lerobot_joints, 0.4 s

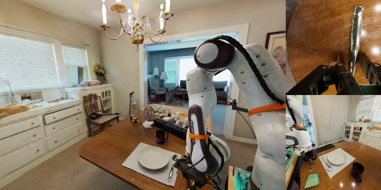R joints -15 27 8 -172 11 198 79, 252 -39 16, -2 1 -100, 99 -13 -2, 30. Camera 147 516 627, 60 -77 -21, -79 -61 -1
{"j1.pos": -15.1, "j2.pos": 26.6, "j3.pos": 8.3, "j4.pos": -171.5, "j5.pos": 10.8, "j6.pos": 198.5, "j7.pos": 78.6, "grip.pos": 34}

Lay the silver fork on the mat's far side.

{"j1.pos": -18.8, "j2.pos": 29.2, "j3.pos": 12.2, "j4.pos": -170.5, "j5.pos": 13.6, "j6.pos": 200.9, "j7.pos": 76.4, "grip.pos": 0}
